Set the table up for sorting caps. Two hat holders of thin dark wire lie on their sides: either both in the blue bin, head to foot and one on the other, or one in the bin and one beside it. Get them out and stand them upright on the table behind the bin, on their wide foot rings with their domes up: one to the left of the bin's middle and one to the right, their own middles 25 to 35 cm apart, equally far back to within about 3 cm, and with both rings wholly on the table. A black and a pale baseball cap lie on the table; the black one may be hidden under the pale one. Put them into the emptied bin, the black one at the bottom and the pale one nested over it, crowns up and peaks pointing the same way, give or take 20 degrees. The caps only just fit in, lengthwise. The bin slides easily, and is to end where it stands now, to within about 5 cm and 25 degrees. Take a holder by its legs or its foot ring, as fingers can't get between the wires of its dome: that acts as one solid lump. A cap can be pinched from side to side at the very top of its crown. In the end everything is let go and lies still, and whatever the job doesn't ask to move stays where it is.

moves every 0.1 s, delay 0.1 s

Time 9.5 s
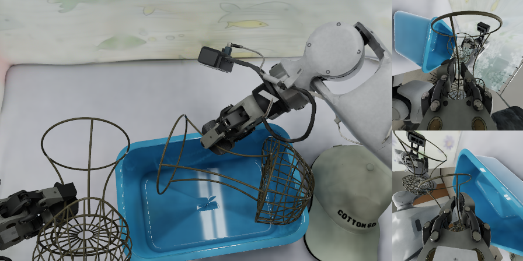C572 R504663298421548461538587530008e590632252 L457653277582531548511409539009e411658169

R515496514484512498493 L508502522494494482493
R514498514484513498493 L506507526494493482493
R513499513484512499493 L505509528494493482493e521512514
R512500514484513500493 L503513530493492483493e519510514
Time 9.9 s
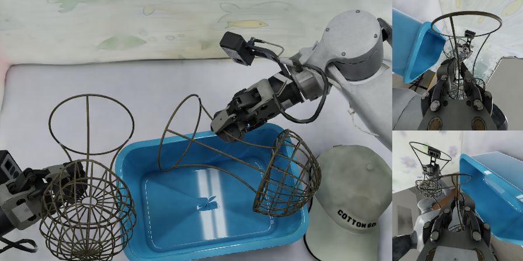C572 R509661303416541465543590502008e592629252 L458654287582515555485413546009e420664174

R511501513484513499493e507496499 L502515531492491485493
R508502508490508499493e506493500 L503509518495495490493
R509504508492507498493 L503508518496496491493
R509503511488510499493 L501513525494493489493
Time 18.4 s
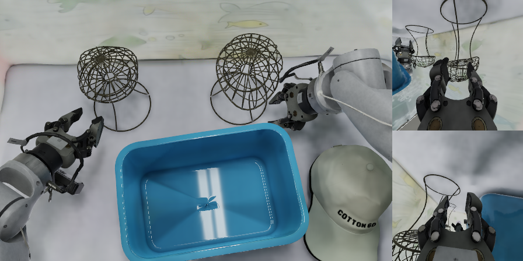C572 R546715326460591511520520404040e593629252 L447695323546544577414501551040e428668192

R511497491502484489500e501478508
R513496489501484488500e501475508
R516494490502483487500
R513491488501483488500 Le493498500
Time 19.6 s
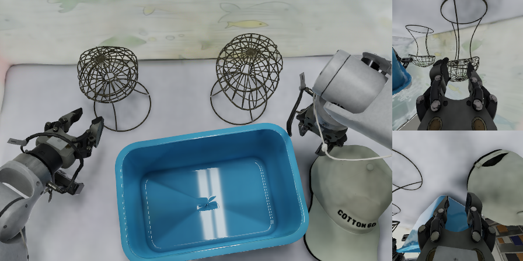C572 R563701308504600498582495444040e597599255 L447695323546544577414501551040e425668191

R515479483498490494500
R518477480498489494500e500462492
R519475478498489495500e498458490
R513482487499493496500
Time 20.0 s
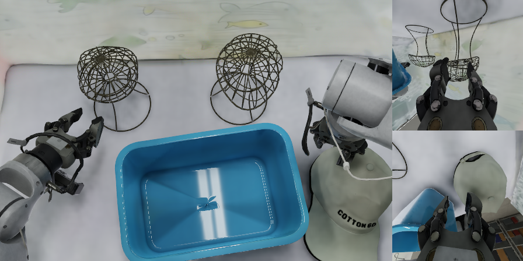C572 R569693300513599496590487458040e598587252 L447695323546544577414501551040e425668191

R514484487499493497500
R516484482498492497500
R517483481498493498500e496470488
R514485485498494499500e491470490
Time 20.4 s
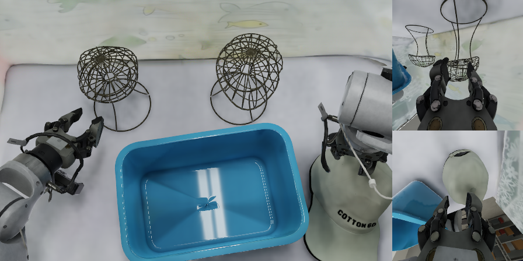C572 R574686294517598495593483468040e599577249 L447695323546544577414501551040e425668191

R511489493499496497500
R509495495499497499500
R509498492
R510498491499498500500e494487495
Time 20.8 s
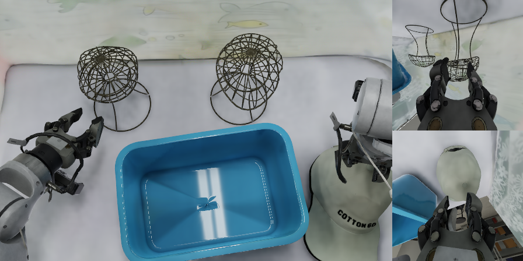C572 R578683291518598495595481474040e597570246 L447695323546544577414501551040e425668191

R507498493e491486497
R508496496499498499500
R507497496
R507498495499499500500 Le495498500
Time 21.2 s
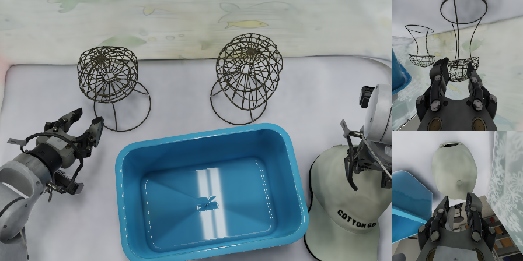C572 R581683288518598494595481477040e596567245 L447695323546544577414501551040e425668191

R506499495499498501500 Le495498500
R505499496e496493498
R503499498e494494499
R502498500
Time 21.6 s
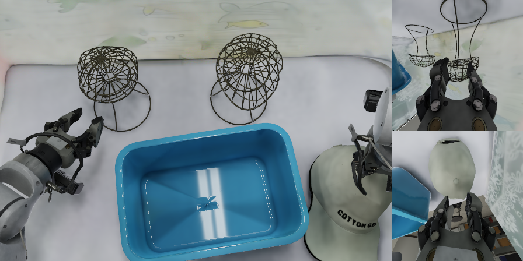C572 R583683286517598493596482479040e596566244 L447695323546544577414501551040e424667191

hold
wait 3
R501509499
R502519498
R502523497
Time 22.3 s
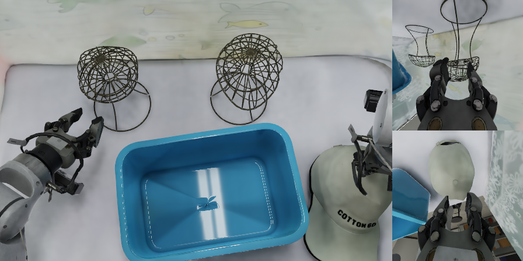C572 R583684287517598494596482479040e595566244 L447695323546544577414501551040e424667191

R502522498
R501518499
R501515499
R500509499500501500460
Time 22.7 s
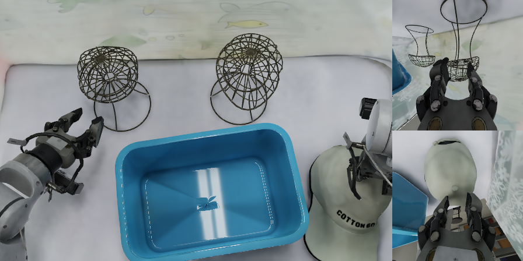C572 R584692286517598493596482479040e596571247 L447695323546544577414501551040e424667191

R500504499500501500460
R501502498500500500474
R500502498499500500485
R500502498499500500485
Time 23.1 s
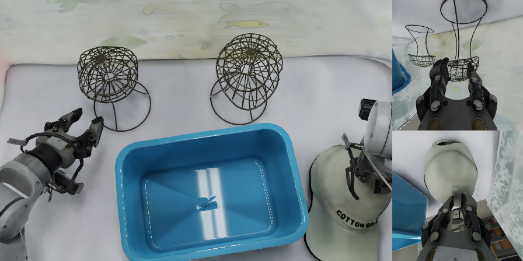C572 R584693286517598494596482478017e596572248 L447695323546544577414501551040e424667191

R500502498499500500485
R500493498
R500484498
R500473498
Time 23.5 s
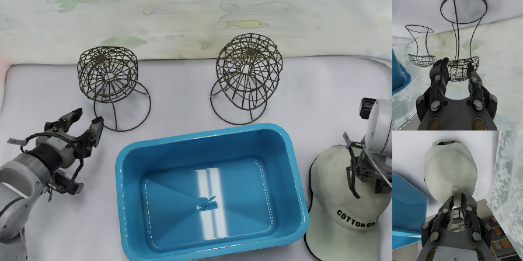C572 R584691286517598493596482478017e596570247 L447695323546544577414501551040e424667191

R500467498
R501462503
R501460503
R501459503
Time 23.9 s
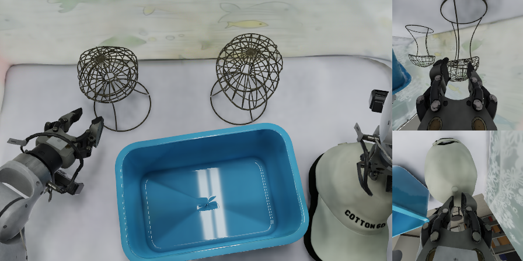C572 R584678285517598492596482478017e596562241 L447695323546544577414501551040e424667191

R501460502
R502463502
R502466502
R501481502
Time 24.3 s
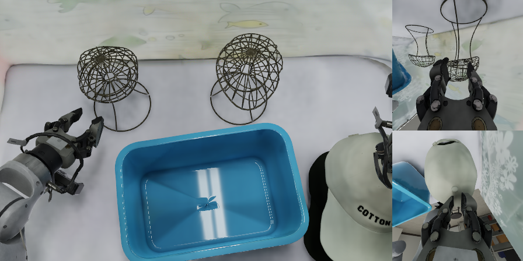C572 R584663285517598492596482478017e595554234 L447695323546544577414501551040e424667191

R500493502
hold
hold
R498494509502495498490
R496488518504491496490
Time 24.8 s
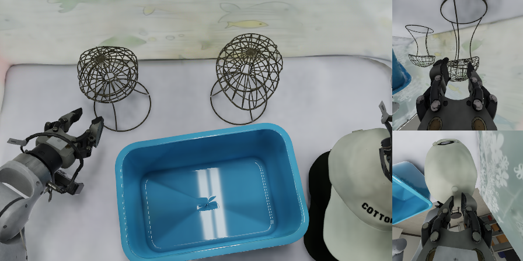C572 R584660286518598493596481479017e594552232 L447695323546544577414501551040e424667191

R493485528505487495490
R491486532505484495490
R490489535505483494490
R490491535504482494490
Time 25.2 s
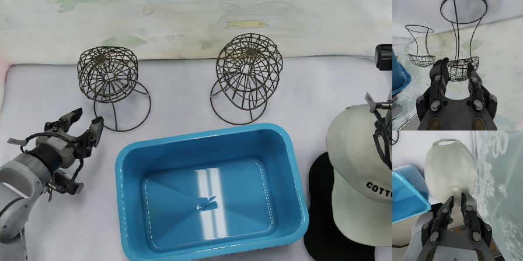C572 R581654297525597504597475496017e588551234 L447695323546544577414501551040e424667191

R493495522502489496490e494504508
R493495522502489497490e497506507
R490495530503484497490
R488494535504481496490
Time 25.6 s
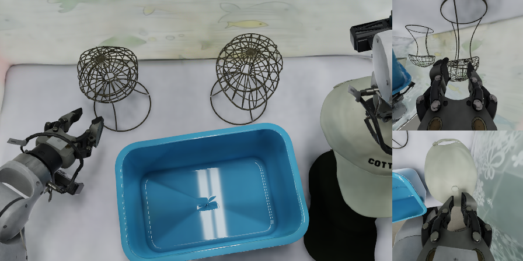C572 R578651308529595513594469515017e584552237 L447695323546544577414501551040e424667191

R488496534503481496490
R489499532502481496490
R489501530502481497490
R490506527501480497490e501513511
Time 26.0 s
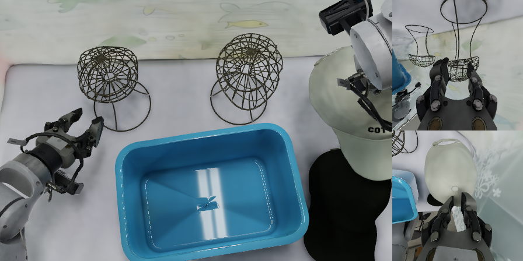C572 R573650321529592525584463539017e580555241 L447695323546544577414501551040e424667191

R492510525500480498490e504514512
R493517521499481500490
R496520519498481499490
R500527515497482499490
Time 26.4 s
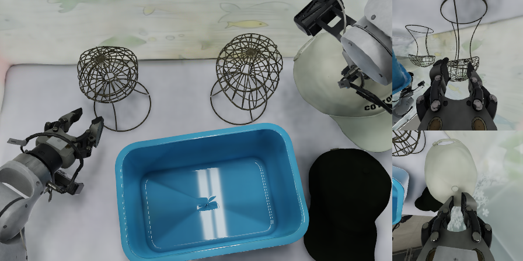C572 R569654330522592533568461563017e580560246 L447695323546544577414501551040e424667191

R502531513496482499490
R504535509495483499490
R505537508495483499490e509528514
R505526504496490500490e509521509
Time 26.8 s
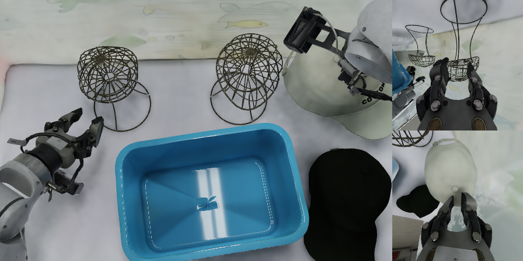C572 R569667335515593532547464581017e580568251 L447695323546544577414501551040e424667191

R503527503496491502490
R503530505495487501490
R505530502495490500490
R506528503495492499490
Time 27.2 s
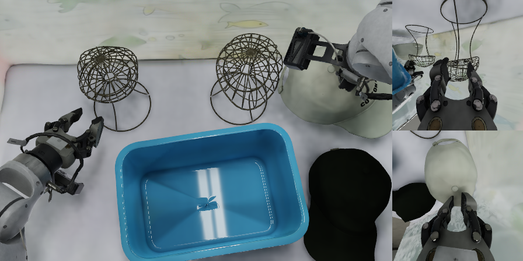C572 R571678336510596528533470590017e582577255 L447695323546544577414501551040e424667191

R504525504494491500490
R504524503494492500490e502527508
R504518503496494500490e503521505
R501515502498497501490
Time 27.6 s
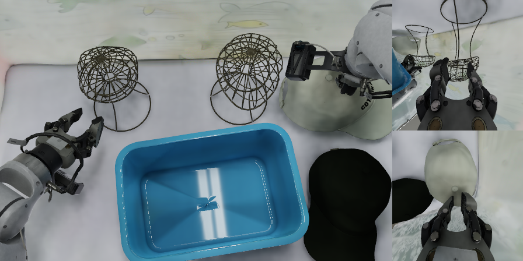C572 R572687337507597521521478595017e581586258 L447695323546544577414501551040e424667191

R500512502
R499510501499499500490
R499509501499498500490
R499508501499498500490
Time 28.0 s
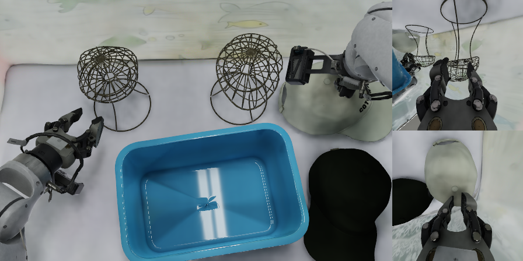C572 R573692338507598519518480596017e581591259 L447695323546544577414501551040e424667191

R500508500
R500508501499499500490
R500506501
R500504500
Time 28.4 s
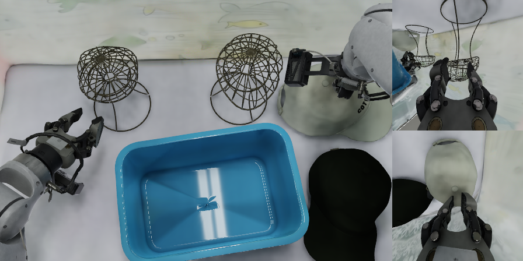C572 R573694338506598518517481597017e580593260 L447695323546544577414501551040e424667191

R500502500
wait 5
R500501500500500500526
R500501500500500500526
R499500500500500501520
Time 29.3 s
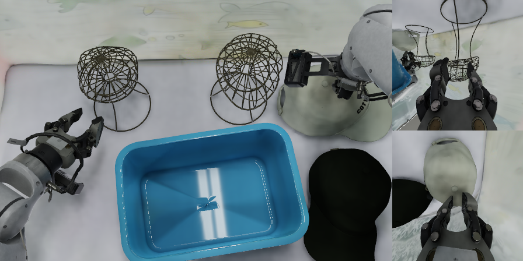C572 R573695338506598518517481597029e580594260 L447695323546544577414501551040e424667191

R499501499
hold
hold
hold
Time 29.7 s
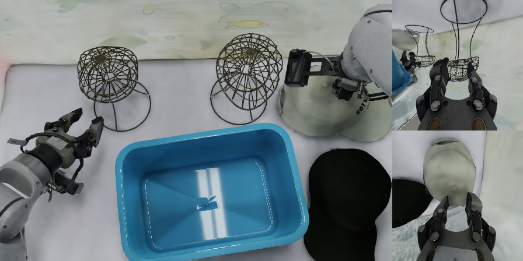C572 R573695338506598518517481597041e580594260 L447695323546544577414501551040e424667191

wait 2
R500485500
R500471500
R501457491499503500500
R501452481498506501500
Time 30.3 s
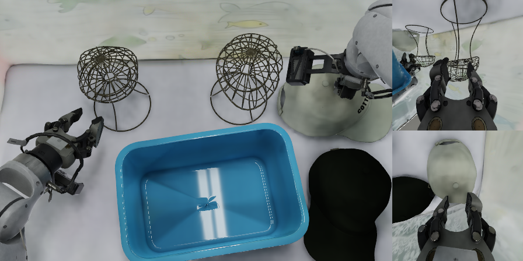C572 R572689336505599516517483597041e581589258 L447695323546544577414501551040e424667191

R499451472496511502500
R498454467495515502500e521462479
R496463466496517501500e520470480
R492470467496519502500
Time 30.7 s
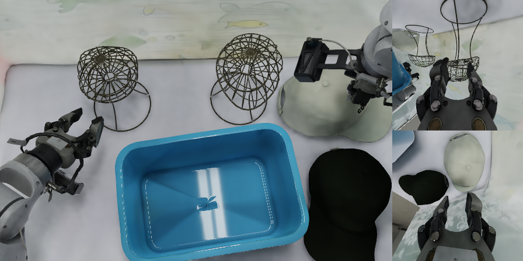C572 R572673324506600508535491593041e587574252 L447695323546544577414501551040e424667191

R491477468497519501500
R492481471498518500500
R492487471498518500500
R492490473499519500500
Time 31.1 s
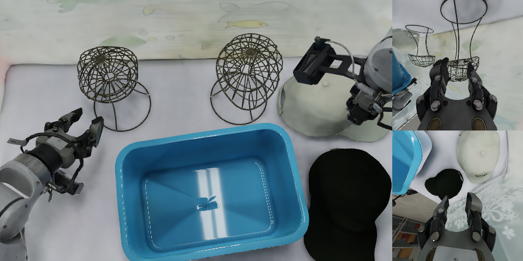C572 R568665311505600501559496581041e591565246 L447695323546544577414501551040e424667191

R493493474500520499500e511491488
R494495476501520498500e511493489
R491498477501519499500
R493500479501519499500
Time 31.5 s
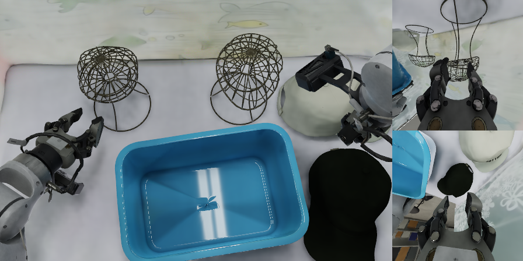C572 R566664300507600499580495560041e594561242 L447695323546544577414501551040e424667191

R495502481502519498500
R497503483502519497500
R499505485502518496500
R501507486502518496500
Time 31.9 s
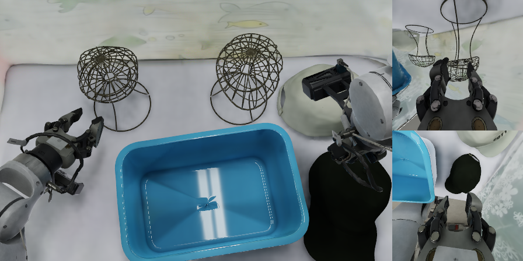C572 R564665292510599499593491534041e595560240 L447695323546544577414501551040e424667191

R505510488501518496500e508508503
R508512490500519496500e509512505
R512517491500519496500
R516519493499519496500
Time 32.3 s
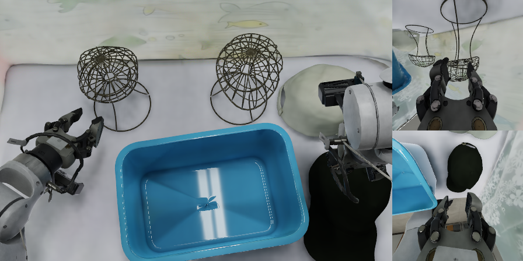C572 R567670287516599497598484508041e597562241 L447695323546544577414501551040e424667191

R520522496498517497500
R522521500498513498500
R520519500498511499500e499507506
R514512500499508500500e494501504
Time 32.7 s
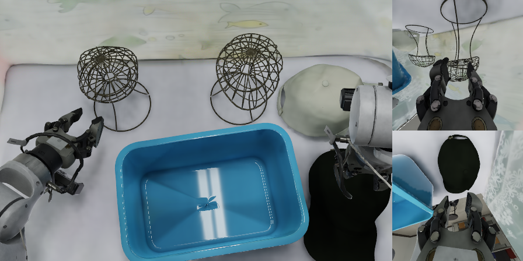C572 R574678286518598491597481487041e599568244 L447695323546544577414501551040e424667191

R513509502499504499500
R511509503500503499500
R510509502500503500500
R509507501
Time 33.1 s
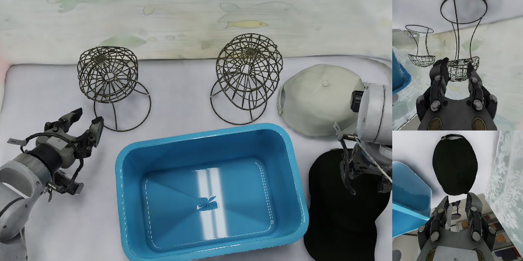C572 R578683286517598489596481482041e598569245 L447695323546544577414501551040e424667191

R508505502499502500500e493498503
R507505502500502500500e491497504
R509504503500502499500
R508504503
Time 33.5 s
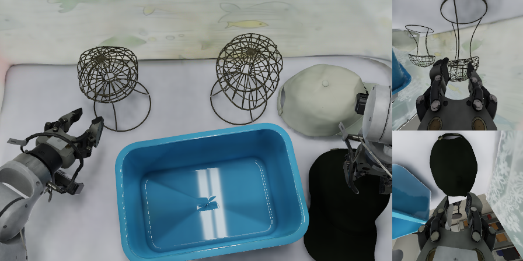C572 R580686286516598488596482480041e597570246 L447695323546544577414501551040e424667191

R506503502
R504501501
R503500501
R502500502
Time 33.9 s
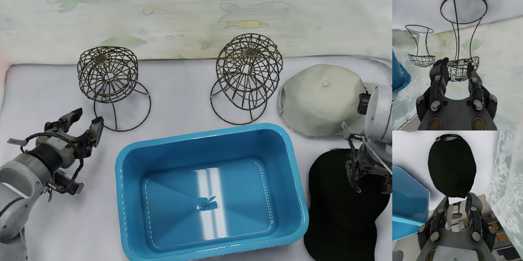C572 R582687286516598487596482479041e596570246 L447695323546544577414501551040e424667191

R502499502
R502499502
R502499501
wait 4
R502509500500502500500
R503519500
R502524498
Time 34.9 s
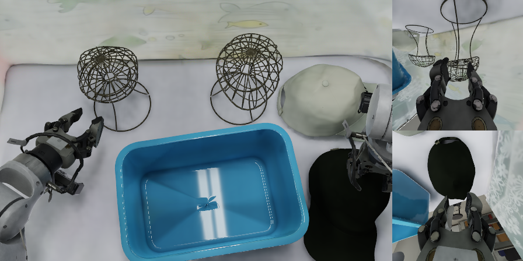C572 R583688287517598488596481478041e597572247 L447695323546544577414501551040e424667191

R500522497
R499518498
R499515498
R499509498500500501460
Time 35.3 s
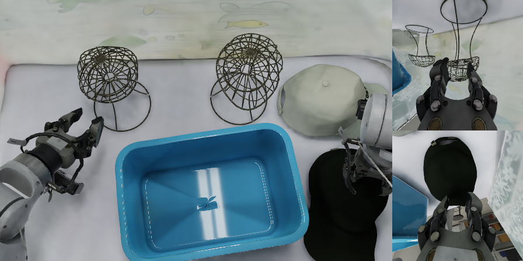C572 R584696286517598487595481477041e597576250 L447695323546544577414501551040e424667191

R499504498500500500460
R499502498500500500474
R499502498499500500485
R499502498499500500485
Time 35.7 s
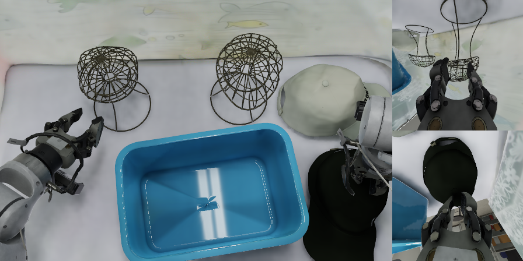C572 R584697287516598488595481477017e597577250 L447695323546544577414501551040e424667191

R499502498500500500485
R499493498
R499484498
R499477499
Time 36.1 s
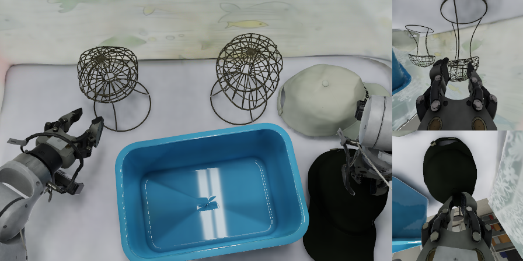C572 R584695286517598488595481477017e597576249 L447695323546544577414501551040e424667191

R499474499
R500483501
R500494501
hold
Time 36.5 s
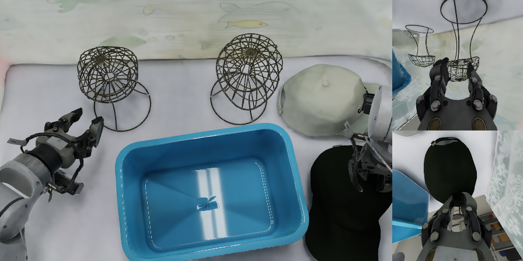C572 R583688286516598488595481477017e597571246 L447695323546544577414501551040e424667191

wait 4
R499486500500497500490
R499473501499493500490
R496459506500488500490
R495452506501486499490
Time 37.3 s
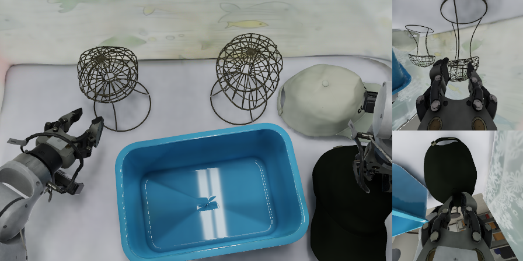C572 R583681286517598487597481484017e596566244 L447695323546544577414501551040e424667191

R492449506502484499490
R490449505501482499490
R487452505501481499490e496477479
R484455505502480499490e499482481
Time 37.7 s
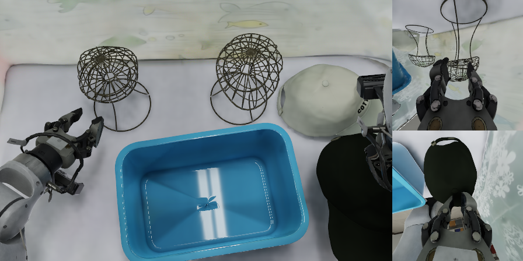C572 R580661287521597492598480507017e593554236 L447695323546544577414501551040e424667191

R478462503501480500490
R477465502501481500490
R475470502501481500490
R473473501502481500490
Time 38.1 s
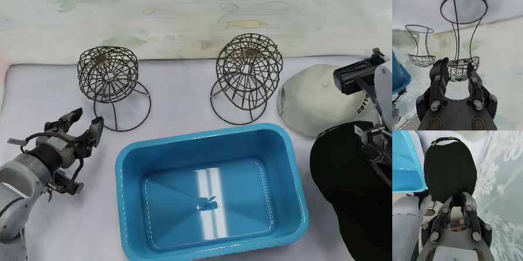C572 R571647288523597498592479534017e591548229 L447695323546544577414501551040e424667191

R469478500501480500490
R467480499501480500490
R465484499501481500490e493497499
R464486498500481500490e493498501
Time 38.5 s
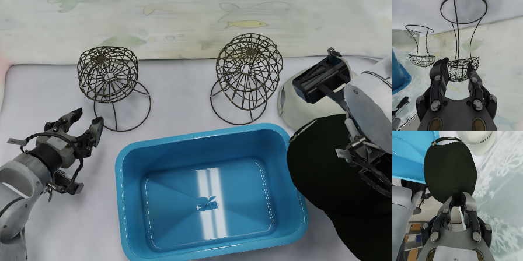C572 R559638287522597506579479557017e587545226 L447695323546544577414501551040e424667191

R476493498500488501490
R476495499500489500490
R469494498500485500490
R473495498500487500490
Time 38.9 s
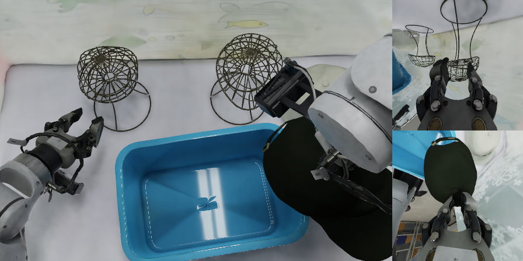C572 R548635286520597510566479572017e585544226 L447695323546544577414501551040e424667191

R473496498500488500490
R467496498500485501490
R472497497500487501490
R472498497500488500490
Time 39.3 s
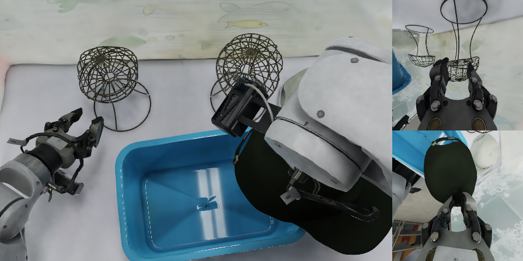C572 R536633285518598513552479583017e580543227 L447695323546544577414501551040e424667191

R466498497500485500490
R469498497500487500490
R470500498500488501490
R465500497500485501490
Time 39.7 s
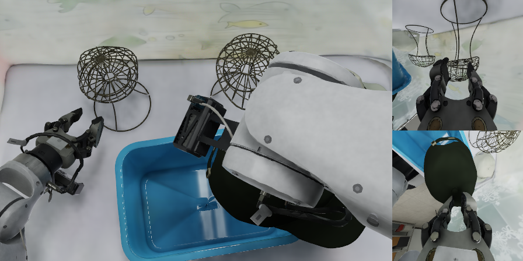C572 R525632283515598516537480591017e575544229 L447695323546544577414501551040e424667191

R470500497500487500490
R469502497500488500490
R465504496499485500490
R469505495499487500490
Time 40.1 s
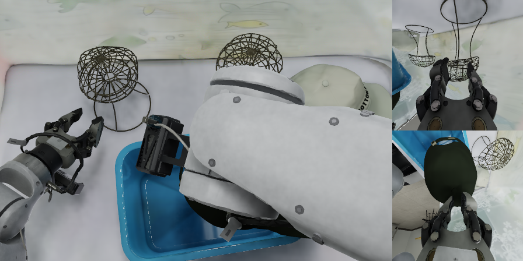C572 R513632282512598518519480596017e569545231 L447695323546544577414501551040e424667191

R473508496499489500490
R474510497500489500490
R475511497500490501490
R482508497499492500490e492508509
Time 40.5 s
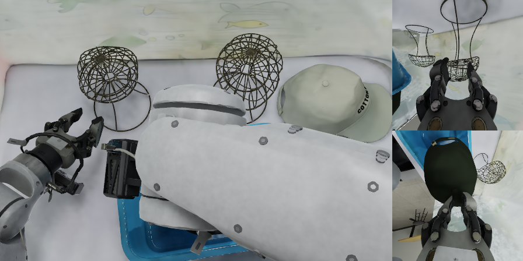C572 R503635280510598520504480598017e562547234 L447695323546544577414501551040e424667191

R487509498499495500490e495508509
R490510497499496501490
R491510498499497501490
R493508498499497500490
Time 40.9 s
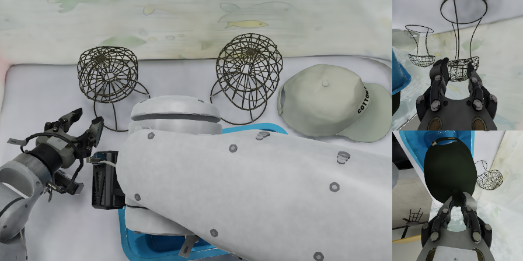C572 R498639280508598519497481598017e560549236 L447695323546544577414501551040e424667191

R493507498
R494507498500498500490
R494507499
R494507499500498500490
